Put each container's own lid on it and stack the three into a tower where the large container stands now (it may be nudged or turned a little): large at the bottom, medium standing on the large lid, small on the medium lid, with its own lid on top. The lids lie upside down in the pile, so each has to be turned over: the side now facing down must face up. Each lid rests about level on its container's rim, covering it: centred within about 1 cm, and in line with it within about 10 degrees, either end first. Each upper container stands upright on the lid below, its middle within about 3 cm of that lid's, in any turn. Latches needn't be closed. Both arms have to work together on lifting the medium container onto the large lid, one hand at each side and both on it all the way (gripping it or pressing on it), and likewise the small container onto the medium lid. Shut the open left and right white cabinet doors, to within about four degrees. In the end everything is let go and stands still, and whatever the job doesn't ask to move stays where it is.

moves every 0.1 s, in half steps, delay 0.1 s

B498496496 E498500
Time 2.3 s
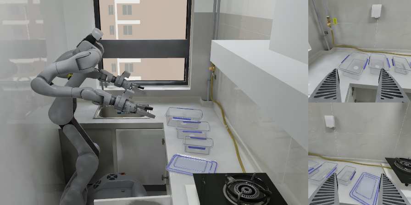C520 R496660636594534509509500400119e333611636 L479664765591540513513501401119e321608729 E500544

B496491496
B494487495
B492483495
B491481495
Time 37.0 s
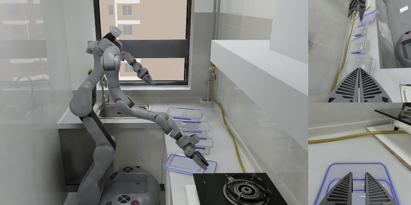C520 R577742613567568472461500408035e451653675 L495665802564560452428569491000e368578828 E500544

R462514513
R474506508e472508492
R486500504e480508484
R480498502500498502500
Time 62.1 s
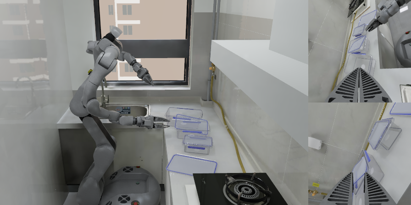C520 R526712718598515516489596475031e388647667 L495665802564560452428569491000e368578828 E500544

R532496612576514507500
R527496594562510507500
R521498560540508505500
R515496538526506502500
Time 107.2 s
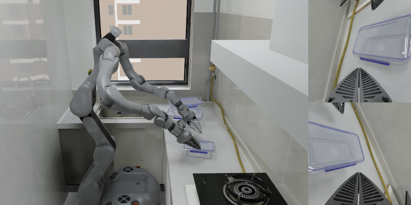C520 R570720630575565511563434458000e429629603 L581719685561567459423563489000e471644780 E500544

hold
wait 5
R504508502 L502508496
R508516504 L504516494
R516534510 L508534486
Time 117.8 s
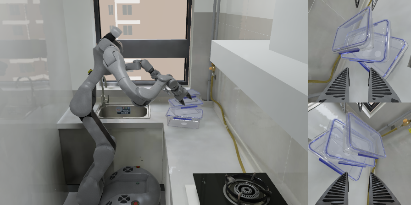C520 R562683748546565561574434515059e471639633 L538682810572567484433564463059e391623828 E500544

hold
hold
hold
hold
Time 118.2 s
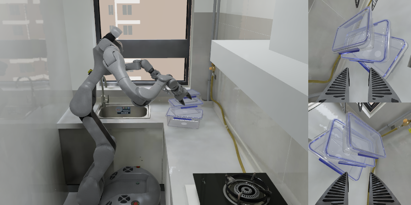C520 R562683748546565561574434515059e471639633 L538682810572567484433564463059e391623828 E500544

done
